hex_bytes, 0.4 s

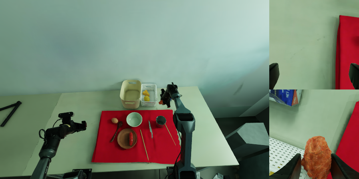R 215 828 593, -11 98 19, 20 21 -96, 41. L -393 703 329, -8 83 55, 99 0 14, 100. Camera 920, -3 75 66, 100 3 0

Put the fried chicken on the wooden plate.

6639F96B779F72C592A85800800800800800800000
